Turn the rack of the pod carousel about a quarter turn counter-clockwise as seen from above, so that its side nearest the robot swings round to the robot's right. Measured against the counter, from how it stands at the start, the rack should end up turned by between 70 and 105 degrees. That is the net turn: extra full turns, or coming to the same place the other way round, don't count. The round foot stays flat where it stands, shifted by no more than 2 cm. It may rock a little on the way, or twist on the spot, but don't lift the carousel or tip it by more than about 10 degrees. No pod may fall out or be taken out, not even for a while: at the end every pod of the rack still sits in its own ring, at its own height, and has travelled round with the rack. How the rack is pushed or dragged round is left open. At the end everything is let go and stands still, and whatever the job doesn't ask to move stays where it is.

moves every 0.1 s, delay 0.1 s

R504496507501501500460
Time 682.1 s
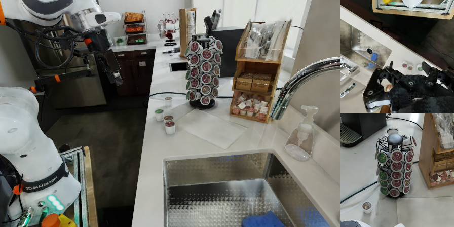C530 R454555395523597490449521584089e343496331

R509492513502503500460
R518484528505506500460
R527476541507508500460
R536469556509511501469
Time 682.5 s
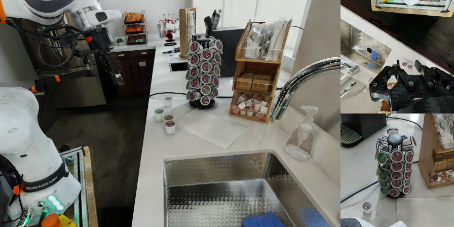C530 R456553398524597492451519585049e344494332

R543466565510513503478
R548465571511514504493
R551465574511515504500
R552467576512515504500
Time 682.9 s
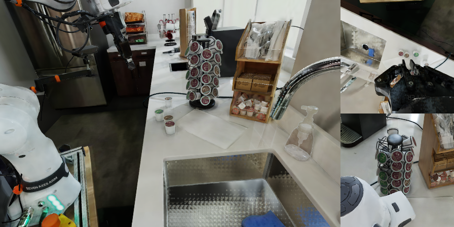C530 R466544414524597499461511591022e355485341

R552467577512515503500
R551468577513515503500
R551469577513515503500
R550471577513514503500
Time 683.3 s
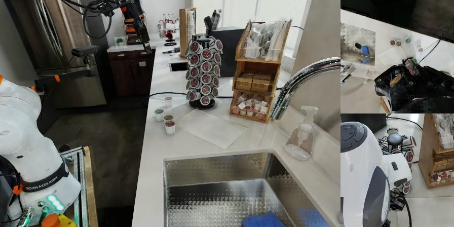C530 R482534436524597507475499597022e375476354

R551472578513514503500
R550476576513514502500
R550478572512513502500
R546482563510512501500
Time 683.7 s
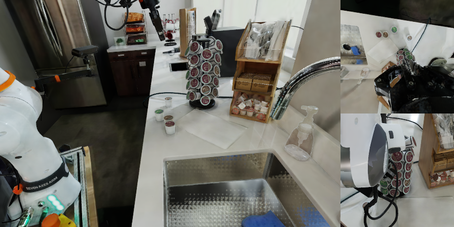C530 R493528455523596515486487598022e390474362

R543485555508511500500
R536488545507509500500
R530489537506507500500
R522491527504506500500
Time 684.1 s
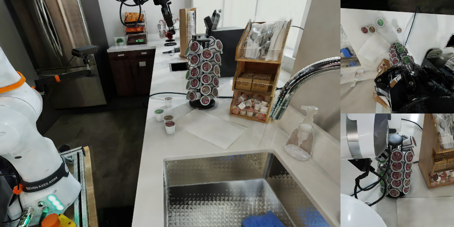C530 R504526471523595522496479598022e406476369

R517492521503505499500
R511493514502503499500
R506493510
R504494506
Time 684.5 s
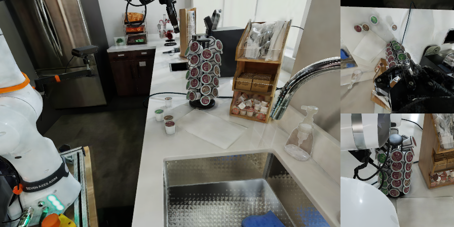C530 R507525474524594523499476597022e411477371

R503494505
R503495505
R503496505
R503496505
R503496504
R503496504
R503496504
R503496504
R503496504
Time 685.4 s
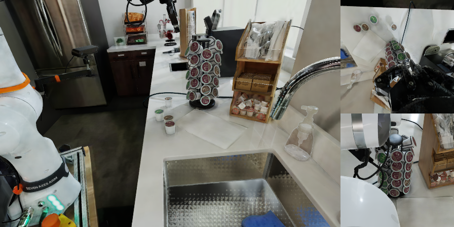C530 R507525475524594524499476597022e411477371

R503496504
R502498504
R502499503
hold
